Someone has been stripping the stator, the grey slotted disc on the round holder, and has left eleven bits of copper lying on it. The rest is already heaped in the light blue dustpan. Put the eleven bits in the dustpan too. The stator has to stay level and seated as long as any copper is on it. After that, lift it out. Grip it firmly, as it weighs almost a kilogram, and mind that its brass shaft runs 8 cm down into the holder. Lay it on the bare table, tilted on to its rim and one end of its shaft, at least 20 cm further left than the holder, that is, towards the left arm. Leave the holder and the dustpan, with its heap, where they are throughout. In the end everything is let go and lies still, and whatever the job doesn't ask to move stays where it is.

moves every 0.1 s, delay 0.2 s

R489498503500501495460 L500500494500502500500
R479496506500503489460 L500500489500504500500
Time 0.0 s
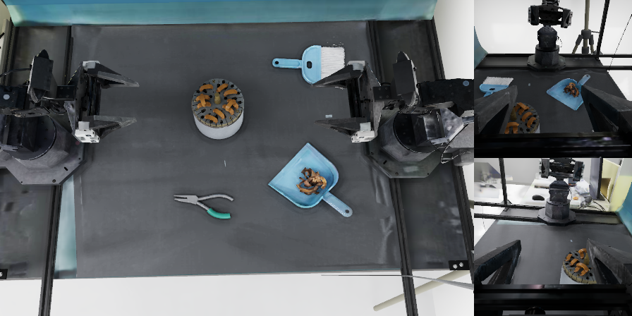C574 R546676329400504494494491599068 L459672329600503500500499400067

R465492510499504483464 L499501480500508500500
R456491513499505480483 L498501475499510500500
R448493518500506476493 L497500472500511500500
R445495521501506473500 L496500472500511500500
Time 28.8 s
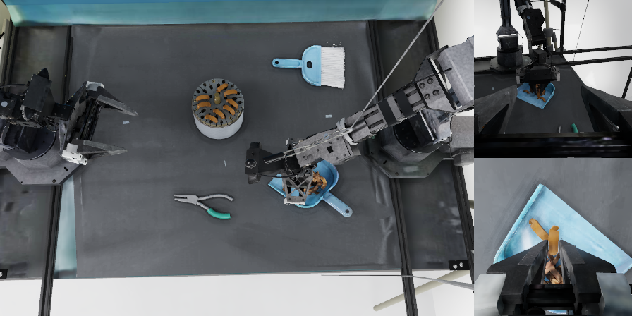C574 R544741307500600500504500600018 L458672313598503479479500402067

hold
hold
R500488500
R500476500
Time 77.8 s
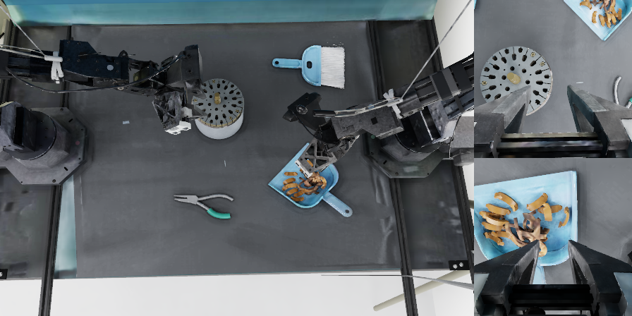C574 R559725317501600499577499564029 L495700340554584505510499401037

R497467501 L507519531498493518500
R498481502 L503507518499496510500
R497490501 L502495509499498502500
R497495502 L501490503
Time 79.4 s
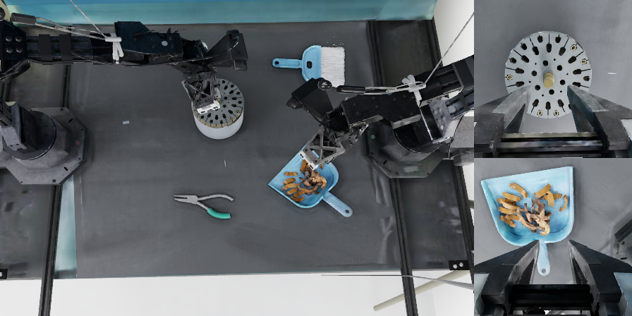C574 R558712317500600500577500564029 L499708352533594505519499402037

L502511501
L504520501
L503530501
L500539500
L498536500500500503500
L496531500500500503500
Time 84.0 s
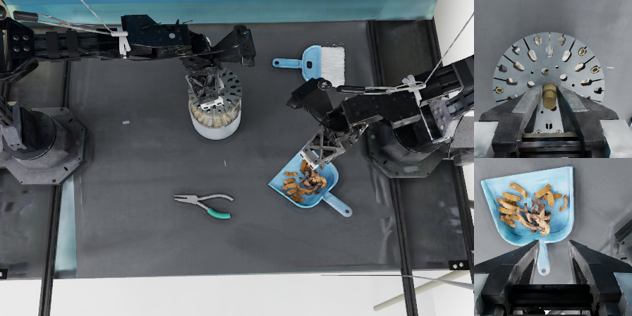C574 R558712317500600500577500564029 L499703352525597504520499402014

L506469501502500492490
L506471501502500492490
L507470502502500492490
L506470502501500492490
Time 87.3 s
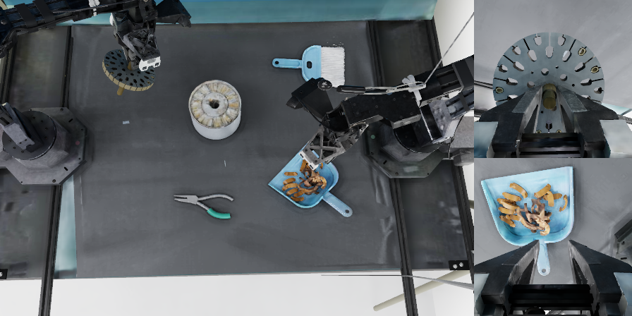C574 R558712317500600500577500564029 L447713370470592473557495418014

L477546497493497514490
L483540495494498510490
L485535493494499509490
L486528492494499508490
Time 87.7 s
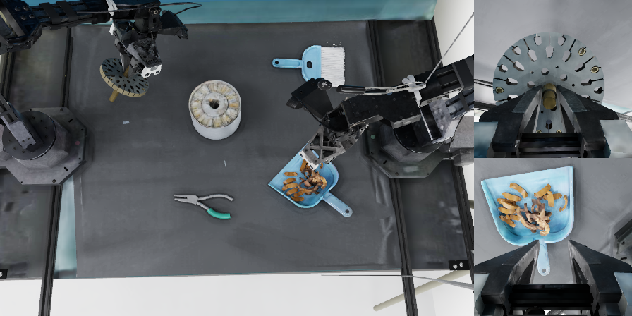C574 R558712317500600500577500564029 L443725372462587469561498420014

L486524492494499508490
L486518492494499508490
L486513492495499508490
L486510491495499508490
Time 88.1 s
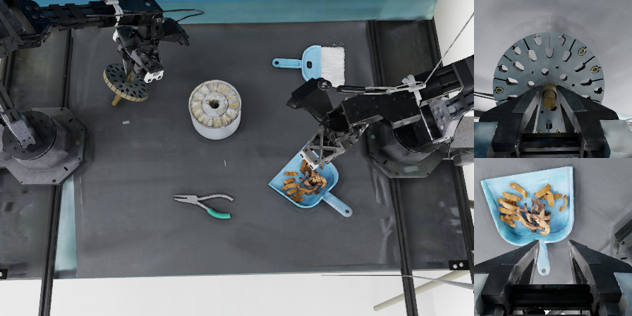C574 R558712317500600500577500564029 L443731372461587469561498421014

L486510492495499507490
L486510491494499507490
L486510491494500507490
L489507493495500506490
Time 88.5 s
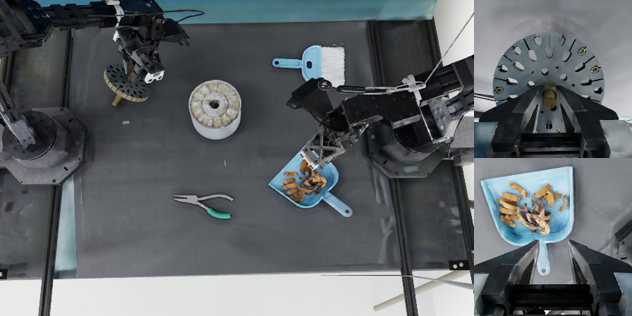C574 R558712317500600500577500564029 L442732372460586468561498421014

L493504496497500504490
L496501497
hold
hold
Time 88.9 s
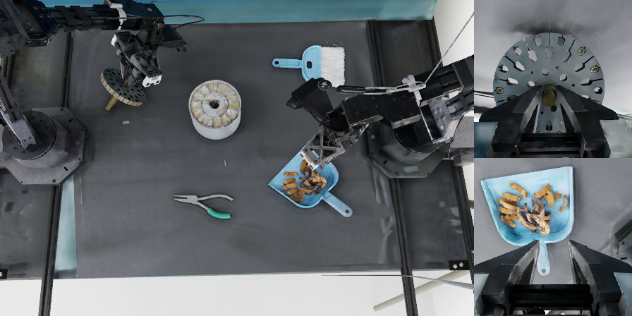C574 R558712317500600500577500564029 L440734370457583465561498421014

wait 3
L500502500
L500503501
L500503500500500500525
L500503501500500500525
L500503500500500500520
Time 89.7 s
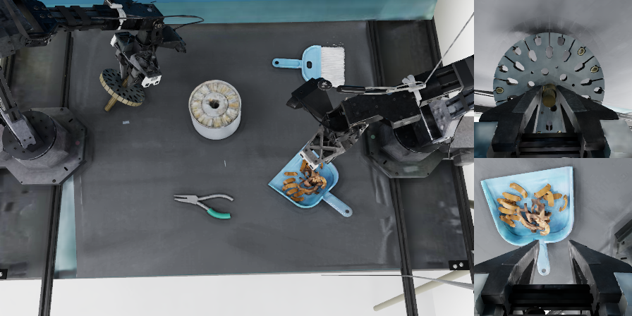C574 R558712317500600500577500564029 L440734370456582464561498421018

L500504501
L500504501
L501503500
L501502500
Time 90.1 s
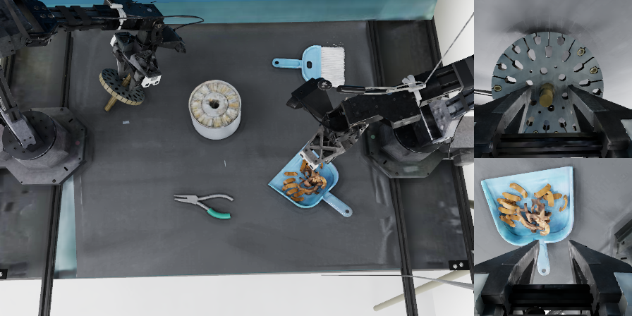C574 R558712317500600500577500564029 L439735370456582464562498421037

L506490504
L511479508
L518463512
L521453514
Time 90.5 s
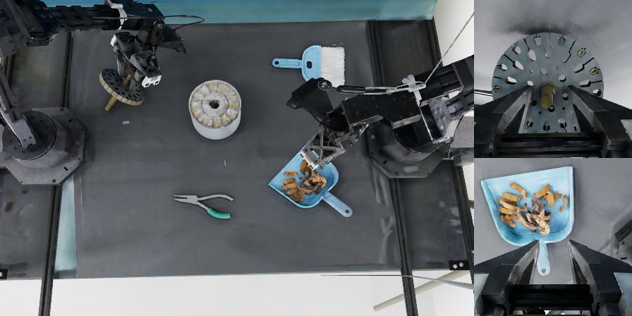C574 R558712317500600500577500564029 L440733371455582463562498421037

L517455512
L513460509
L508473506
L506484504502500498500
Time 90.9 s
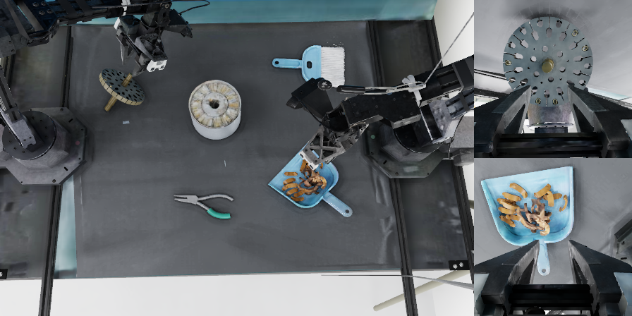C574 R558712317500600500577500564029 L445720374454581462562498421037

L505490503502500497500
L504492502502500498500
L504493502502500498500
L504493502502500497500
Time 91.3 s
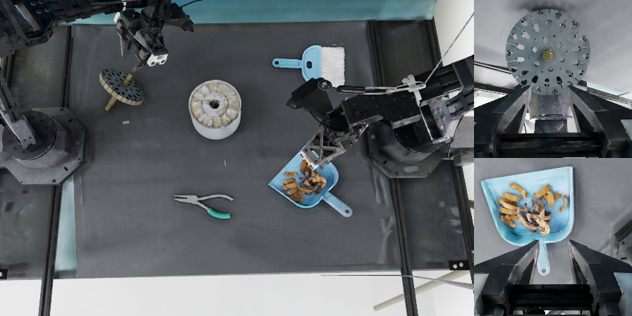C574 R558712317500600500577500564029 L445718375454581462562498421037

L504495501502500497500
L503496500
L501498500
hold
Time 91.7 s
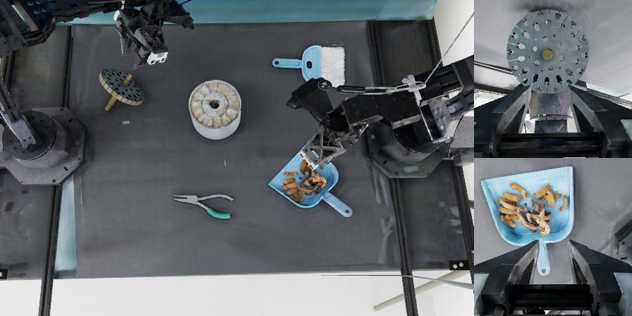C574 R558712317500600500577500564029 L446716375456582464562498421037

hold
hold
hold
hold
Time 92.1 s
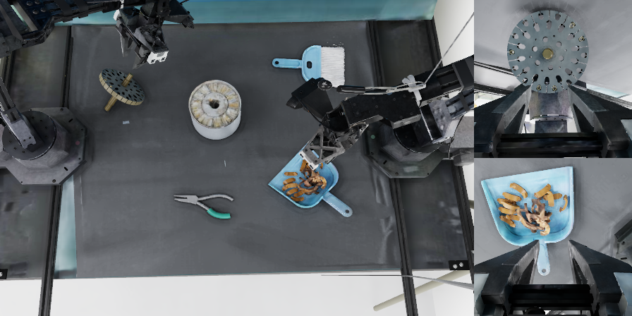C574 R558712317500600500577500564029 L446716375456582464562498421037

hold
hold
hold
hold
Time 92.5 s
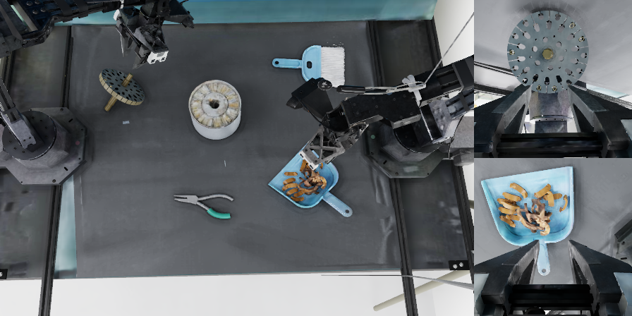C574 R558712317500600500577500564029 L446716375456583464562498421037

hold
hold
hold
hold
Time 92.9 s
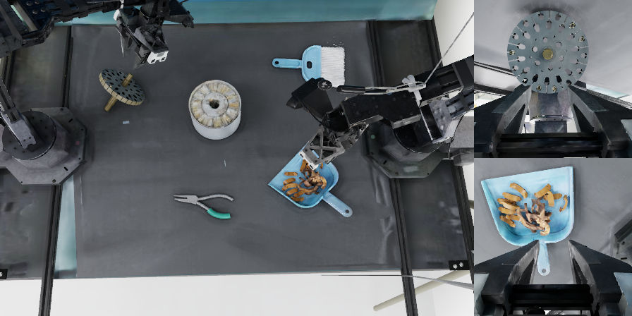C574 R558712317500600500577500564029 L446716375456583464562498421037

done
